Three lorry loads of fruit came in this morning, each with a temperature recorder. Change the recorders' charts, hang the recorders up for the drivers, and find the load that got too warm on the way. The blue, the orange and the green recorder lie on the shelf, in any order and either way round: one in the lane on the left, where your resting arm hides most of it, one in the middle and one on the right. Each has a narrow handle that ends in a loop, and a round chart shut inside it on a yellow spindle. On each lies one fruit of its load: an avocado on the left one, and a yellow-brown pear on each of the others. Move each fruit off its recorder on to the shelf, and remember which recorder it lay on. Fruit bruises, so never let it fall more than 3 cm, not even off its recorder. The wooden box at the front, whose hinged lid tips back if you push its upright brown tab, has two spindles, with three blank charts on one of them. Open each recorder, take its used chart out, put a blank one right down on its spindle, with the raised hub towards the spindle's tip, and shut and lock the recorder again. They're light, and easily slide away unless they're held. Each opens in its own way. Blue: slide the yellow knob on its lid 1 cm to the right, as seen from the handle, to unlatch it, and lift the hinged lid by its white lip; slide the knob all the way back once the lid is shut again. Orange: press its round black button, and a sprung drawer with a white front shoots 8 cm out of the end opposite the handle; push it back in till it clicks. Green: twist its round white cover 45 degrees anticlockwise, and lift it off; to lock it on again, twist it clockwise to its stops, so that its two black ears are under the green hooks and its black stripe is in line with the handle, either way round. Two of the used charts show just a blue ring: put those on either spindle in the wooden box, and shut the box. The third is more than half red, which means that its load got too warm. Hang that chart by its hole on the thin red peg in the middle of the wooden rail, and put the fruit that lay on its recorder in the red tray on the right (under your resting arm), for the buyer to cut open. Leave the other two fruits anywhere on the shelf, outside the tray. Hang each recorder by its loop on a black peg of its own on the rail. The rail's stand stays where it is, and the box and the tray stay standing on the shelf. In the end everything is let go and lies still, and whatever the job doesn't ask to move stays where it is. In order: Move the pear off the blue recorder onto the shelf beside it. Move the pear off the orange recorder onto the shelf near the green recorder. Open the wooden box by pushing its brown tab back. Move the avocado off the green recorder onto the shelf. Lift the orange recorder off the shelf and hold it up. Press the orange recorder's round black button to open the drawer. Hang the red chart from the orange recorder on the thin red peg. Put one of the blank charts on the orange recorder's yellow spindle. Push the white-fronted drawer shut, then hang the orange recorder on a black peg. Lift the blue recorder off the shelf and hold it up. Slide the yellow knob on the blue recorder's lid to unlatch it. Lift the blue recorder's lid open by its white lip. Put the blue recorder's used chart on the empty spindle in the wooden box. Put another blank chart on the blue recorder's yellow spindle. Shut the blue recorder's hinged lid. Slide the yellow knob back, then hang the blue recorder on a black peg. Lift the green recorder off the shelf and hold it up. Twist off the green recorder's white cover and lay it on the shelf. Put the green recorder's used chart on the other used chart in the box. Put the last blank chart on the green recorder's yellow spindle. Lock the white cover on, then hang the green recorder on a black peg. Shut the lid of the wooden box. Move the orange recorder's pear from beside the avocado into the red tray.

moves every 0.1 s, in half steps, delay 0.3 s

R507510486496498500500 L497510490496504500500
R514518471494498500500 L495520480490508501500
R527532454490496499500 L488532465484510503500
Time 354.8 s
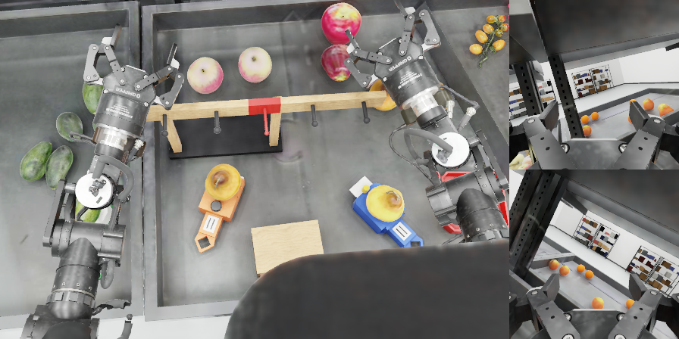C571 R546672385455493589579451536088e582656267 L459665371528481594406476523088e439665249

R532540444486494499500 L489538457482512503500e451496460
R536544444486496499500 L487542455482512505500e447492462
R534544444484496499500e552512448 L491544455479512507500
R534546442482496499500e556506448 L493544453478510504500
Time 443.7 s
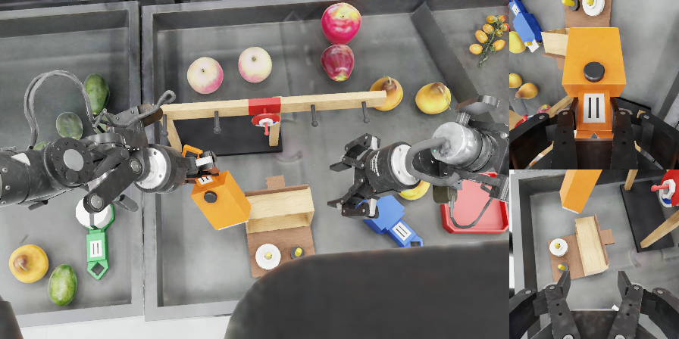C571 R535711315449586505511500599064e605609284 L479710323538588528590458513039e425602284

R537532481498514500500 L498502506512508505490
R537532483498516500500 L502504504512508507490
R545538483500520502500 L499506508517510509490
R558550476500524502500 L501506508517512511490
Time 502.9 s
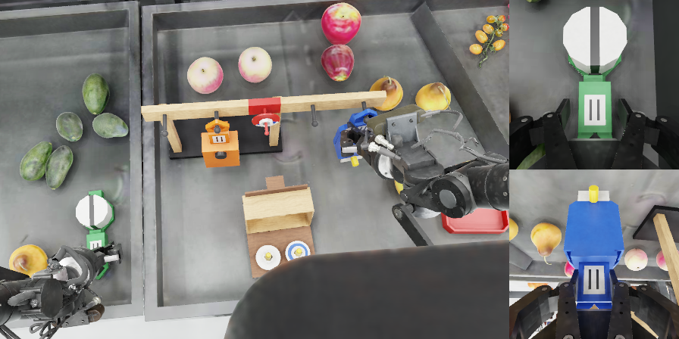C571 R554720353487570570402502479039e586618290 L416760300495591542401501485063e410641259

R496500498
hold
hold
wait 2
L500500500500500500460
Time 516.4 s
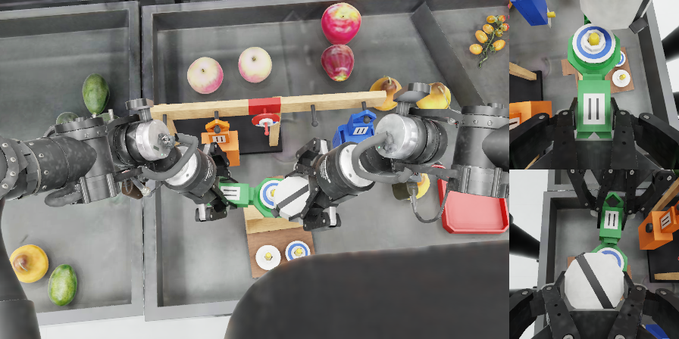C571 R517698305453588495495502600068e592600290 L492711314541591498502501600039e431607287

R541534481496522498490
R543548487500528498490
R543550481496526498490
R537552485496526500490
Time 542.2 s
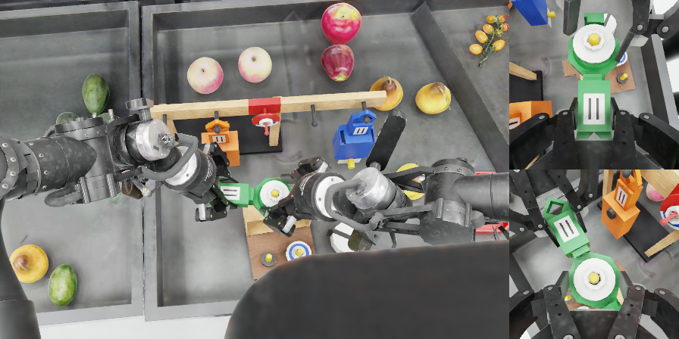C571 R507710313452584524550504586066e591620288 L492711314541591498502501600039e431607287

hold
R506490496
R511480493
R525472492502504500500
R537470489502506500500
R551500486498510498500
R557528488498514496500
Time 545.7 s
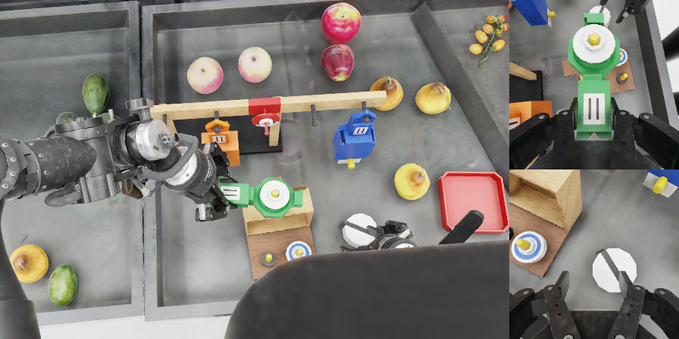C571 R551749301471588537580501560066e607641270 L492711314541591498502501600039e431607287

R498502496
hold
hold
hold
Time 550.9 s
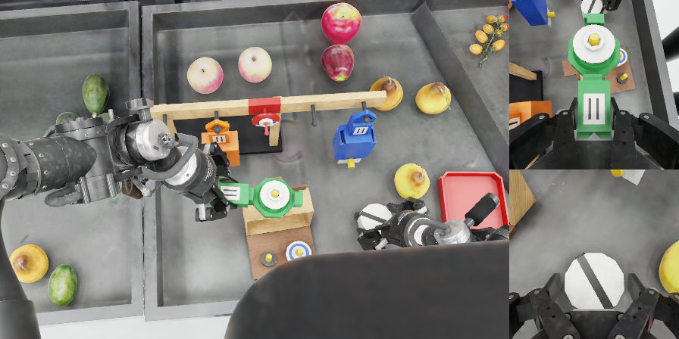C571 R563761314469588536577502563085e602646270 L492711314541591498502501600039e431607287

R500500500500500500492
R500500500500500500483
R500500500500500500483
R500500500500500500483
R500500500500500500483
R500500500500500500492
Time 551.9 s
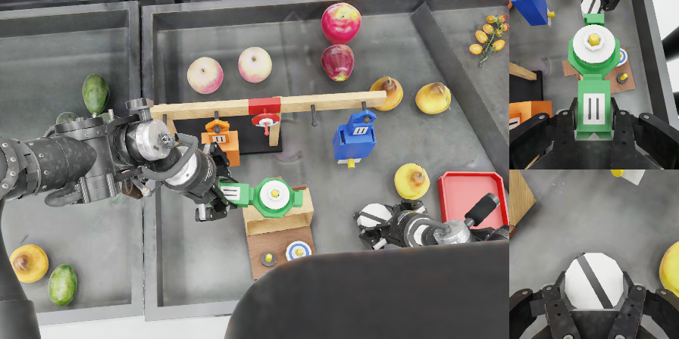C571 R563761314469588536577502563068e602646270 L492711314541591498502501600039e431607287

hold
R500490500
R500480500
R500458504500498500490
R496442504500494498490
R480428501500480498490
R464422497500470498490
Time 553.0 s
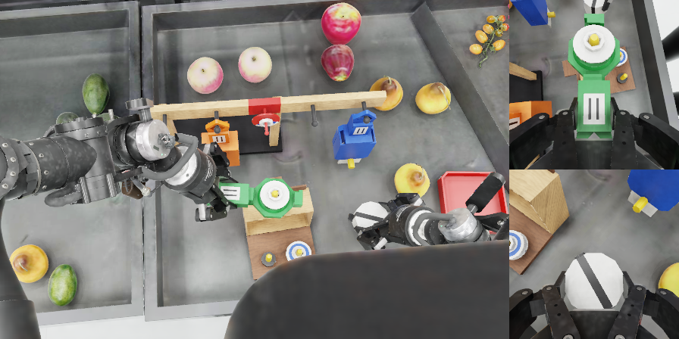C571 R555743310464589527564503577068e609631275 L492711314541591498502501600039e431607287

R456416501504464500490e507446511
R454416501504466500490
R450416504504464500490
R446416504504462502490
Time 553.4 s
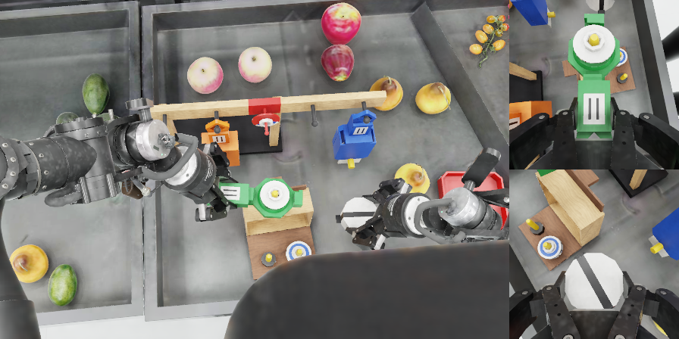C571 R546727307457589516541503591068e610620279 L492711314541591498502501600039e431607287

R441420510504462504490
R433422511504462504490
R422430519504464504490
R414438520504464504490
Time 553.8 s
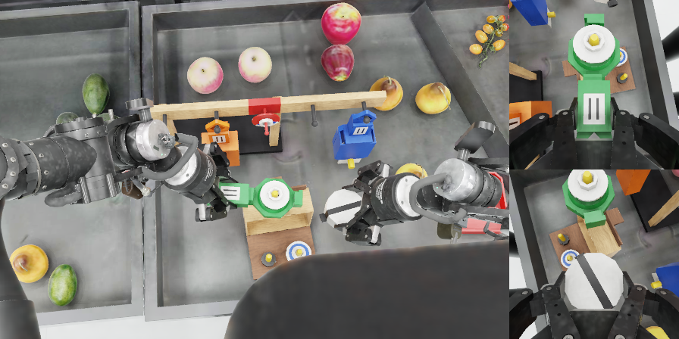C571 R535711306453588504515503599068e606610283 L492711314541591498502501600039e431607287

R416456520504466504490
R426472519504472502490
R441482514504478502490
R459486509504486502490
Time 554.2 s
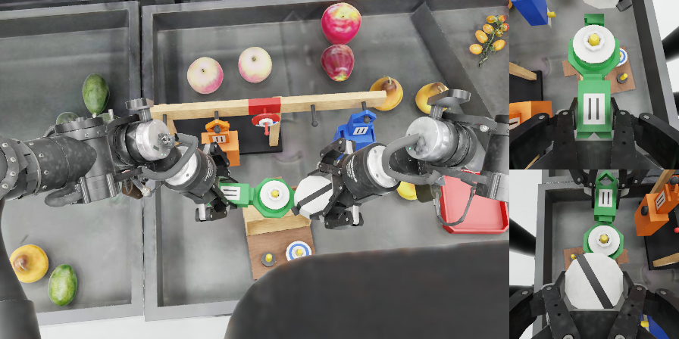C571 R520699308450586493490502599068e597605288 L492711314541591498502501600039e431607287

R469502508504490500490
R471512508502490500490
R474514504502490500490
R486510501
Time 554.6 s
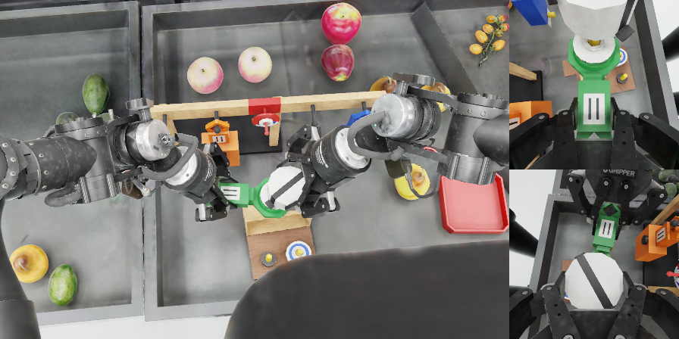C571 R511697311450586489479500598068e588605291 L492711314541591498502501600039e431607287

R494512500e480496503
R500516500e482496503
R498512504
R500512504
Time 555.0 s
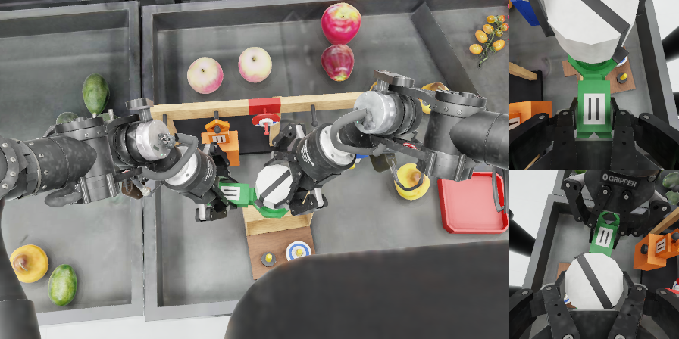C571 R507700310450586487475500597068e583607292 L492711314541591498502501600039e431607287

R502512502
R502514502
R500514502
R500510500
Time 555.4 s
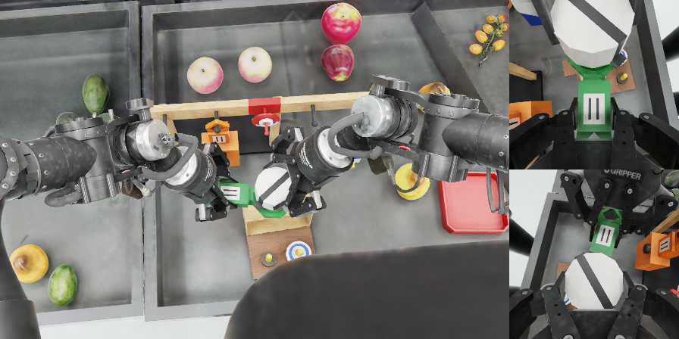C571 R507702311450586487474499597068e581607292 L492711314541591498502501600039e431607287

R502504500e492494501
Re492492501
R500498504
R500498504
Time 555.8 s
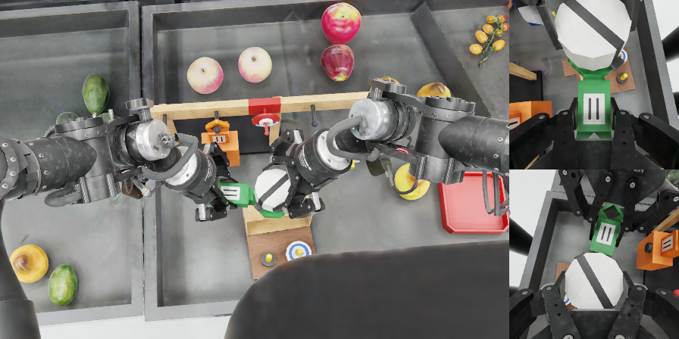C571 R507704310450586487475500597068e580608292 L492711314541591498502501600039e431607287

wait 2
R500504502
R502508500500500502490
R502510498
R504514498500502502490
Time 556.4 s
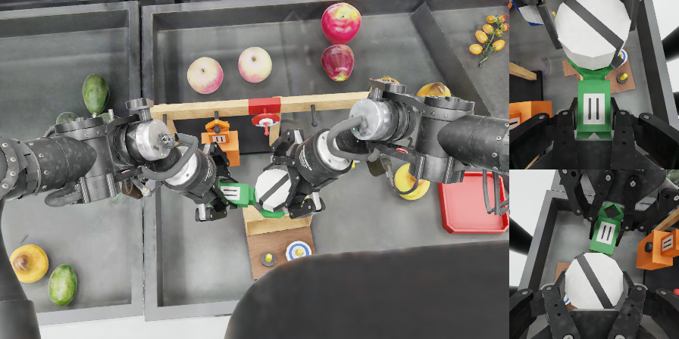C571 R507704311450586488474499597068e580608292 L492711314541591498502501600039e431607287

R502512498
R502508496
R502510498
R502512500500500498490
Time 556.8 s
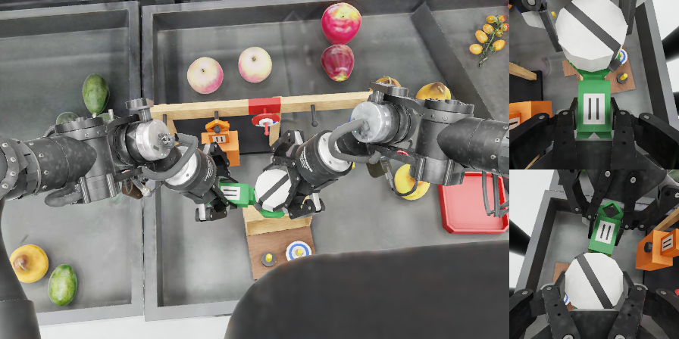C571 R507706311449585488475498597068e580609292 L492711314541591498502501600039e431607287

R500516498e484502501
R498516498e482502501
R498512500500498504490
R498510500499498510490
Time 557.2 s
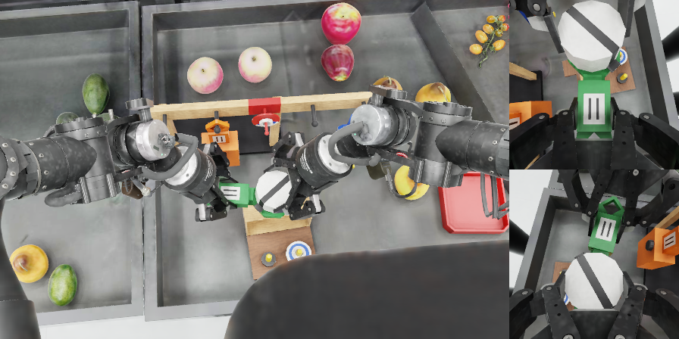C571 R507708311450586488475499597068e579610292 L492711314541591498502501600039e431607287

R502512498499500508490
R504508498500502506490
R502504500
hold
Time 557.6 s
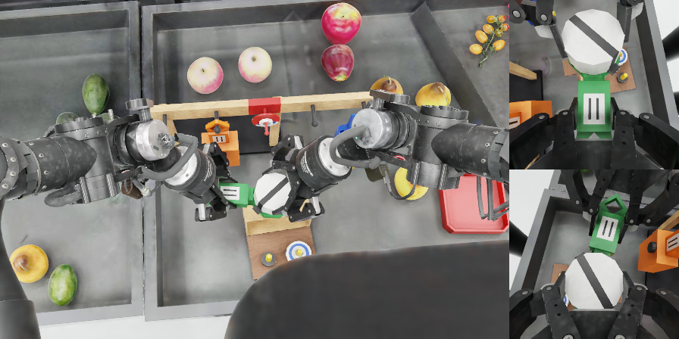C571 R507710311446583488474497597068e578612292 L492711314541591498502501600039e431607287

hold
hold
R500502500498508500490
R500502502498514500490
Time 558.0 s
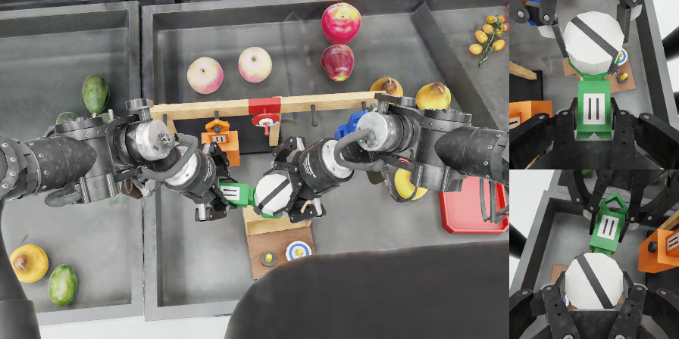C571 R507710311445582488475497597068e580612292 L492711314541591498502501600039e431607287

R500500502498524502490
R502500502496534502490
R502500502494538502490
R502500500494538502490
R502500500496538502490
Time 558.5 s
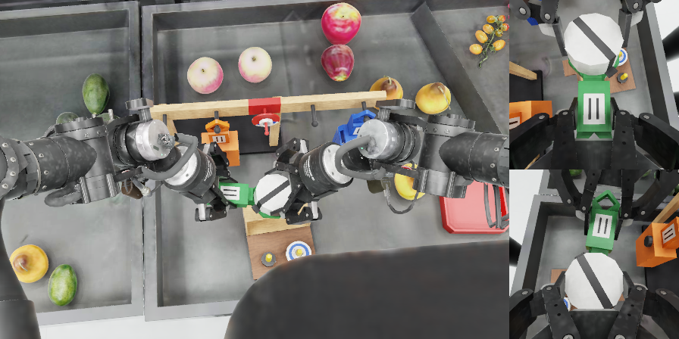C571 R506710311443582496492499600068e583613292 L492711314541591498502501600039e431607287

R502500500496538502490
R502500500494536500490
R502500500494536500490
R502500500496534502490e519524491
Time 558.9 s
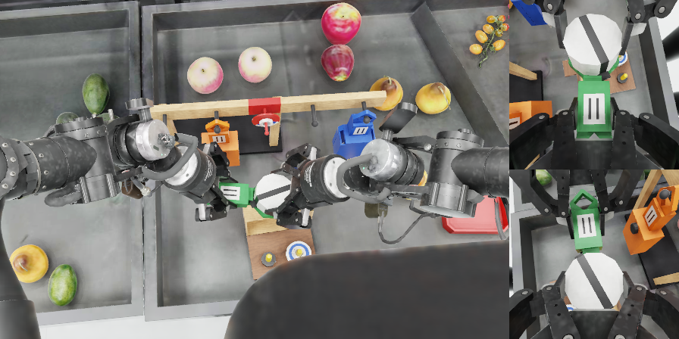C571 R506710313443582510520502598068e587614291 L492711314541591498502501600039e431607287

R500500500496530502490e517526491
R502500498496526502490
R500500498496520500490
R500500498496514500490
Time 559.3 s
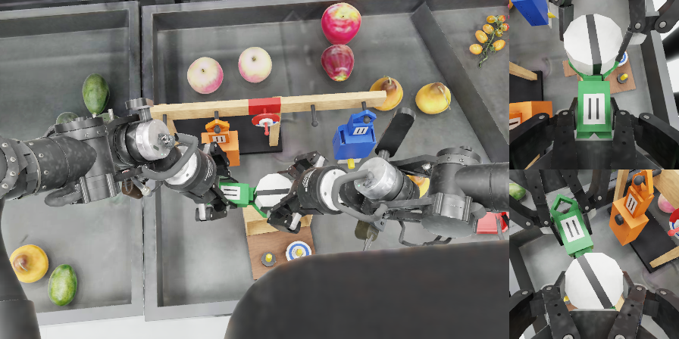C571 R506710313447582521543506590068e590617289 L492711314541591498502501600039e431607287

R498500500498508500490
hold
hold
hold
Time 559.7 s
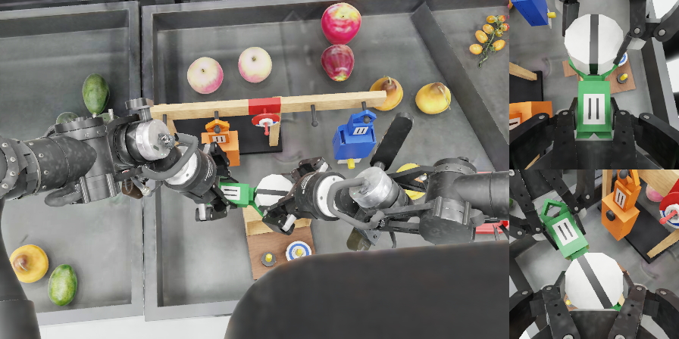C571 R506711313449583524553507585068e591619289 L492711314541591498502501600039e431607287

hold
R500498502502502500519
R500498502502502500519
R500500498500500500513
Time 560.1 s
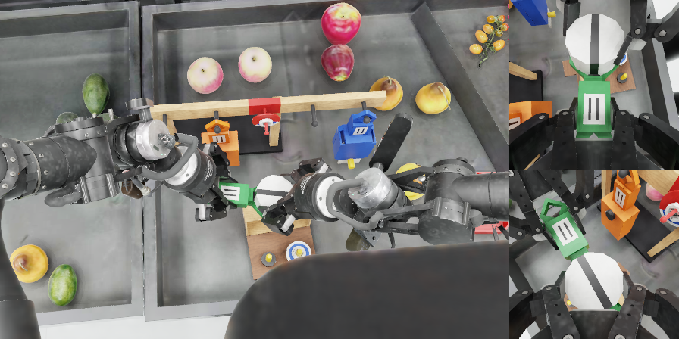C571 R506711313450583524553508584068e590620289 L492711314541591498502501600039e431607287

hold
hold
hold
hold
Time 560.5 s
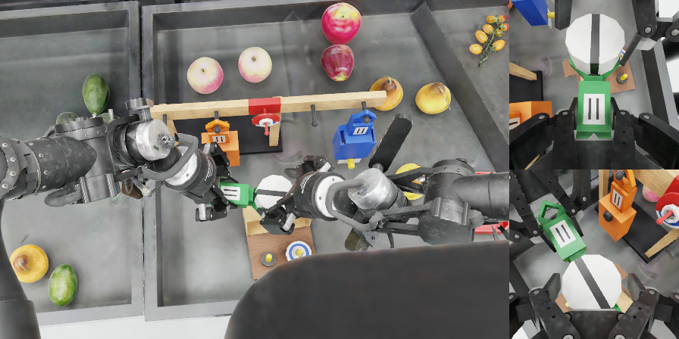C571 R506710314450583526554507584085e591620289 L492711314542591498502501600039e431607287

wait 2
R506492496
R510484495
R523464494
R535448490
R554458500 L496500502502504500490
R568476507 L494500502506508500490e508488503
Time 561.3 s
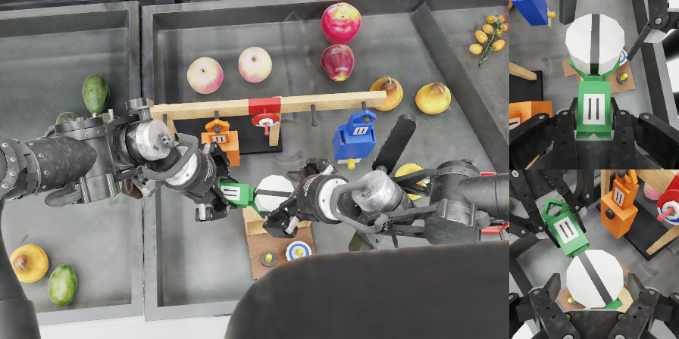C571 R508707311450583524554508584085e594617288 L492711314541591498502501600039e432607287

R568486509 L496500504506508498490e508486503
R568492509 L496498506510514499490
R571496511 L491500509514518501490
R577498512 L487500509516518501490
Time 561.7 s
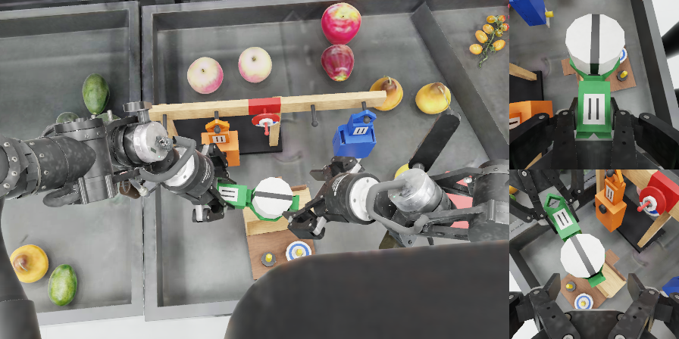C571 R520702310450583525553507584085e604611285 L491711314542591498506499600039e432606287

R551498510e538494473 L491498507510510501490
R551498510e536494473 L489498507510510501490
R562500506 L489498511516516501490
R580500510 L485498511516518501490
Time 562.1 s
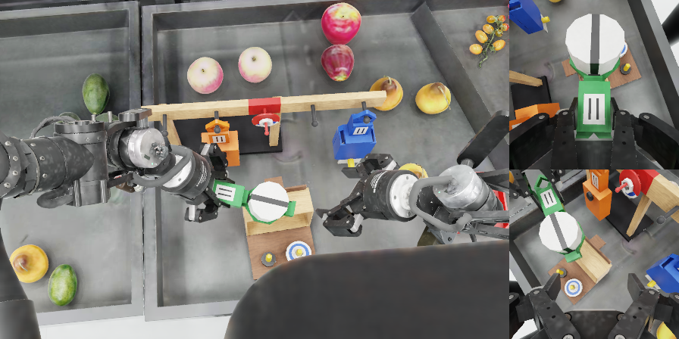C571 R533701312450583525554506584085e613607279 L490712315541591502518490598039e432605287

R553500510 L491496507510512501490
R541500509 L487498511514516503490
R542498505 L481498517524524504490
R534500504 L477496518526526504490
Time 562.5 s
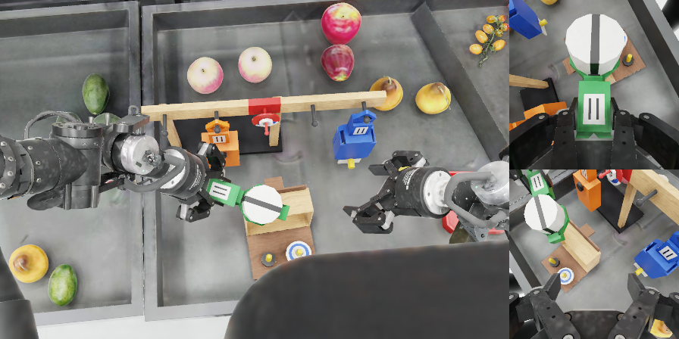C571 R545701313450583525554507584085e619605274 L487712316540591506529482594039e431603287

R514500505 L477496516526526506490
L477496518527524508490
L477496518527524510490
L477496518529524510490
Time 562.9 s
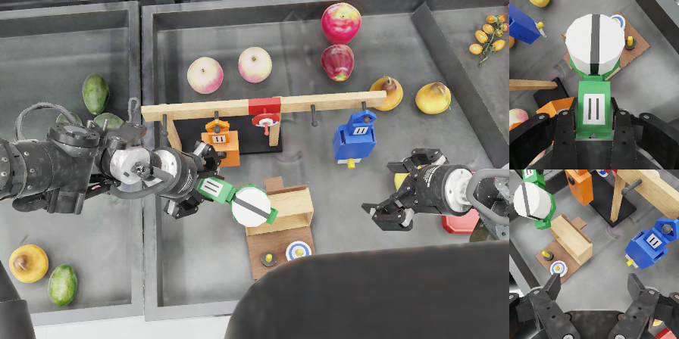C571 R550701314450583525554507584085e622604271 L483712319539591514548467582039e431602287

L477496518529522512490
L477498516527520514490
L481498517527520514490
L485500513529520516490
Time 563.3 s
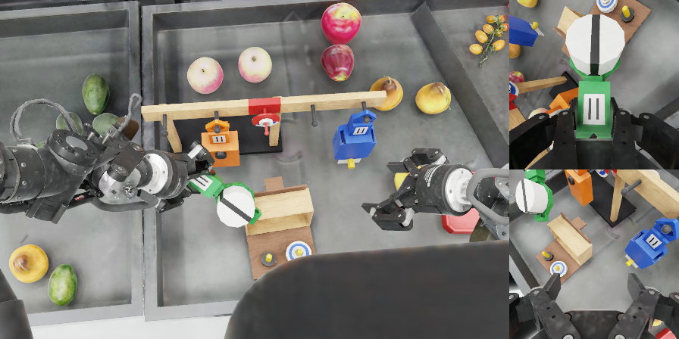C571 R550701314450583525554507584085e622604271 L478712322534590527564457563039e431599287

L485502513529520518490
L485502511527520518490
L485502511529518518490
L487504509529518520490
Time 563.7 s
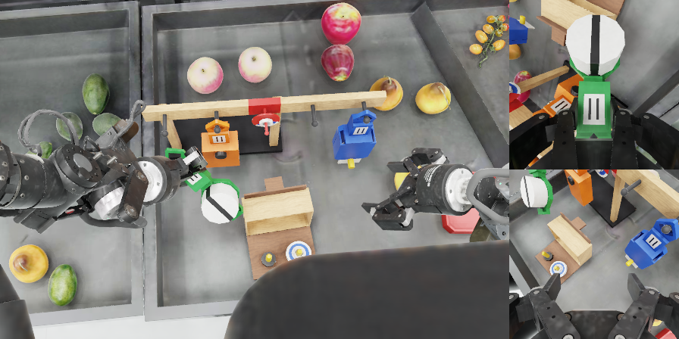C571 R550701314450583526554507584085e622604271 L473713325528587541578454544039e433599287

L487508507525518520490
L487508509525516522490e516524507
L485508509526514522490e520530505
L487508507526514522490
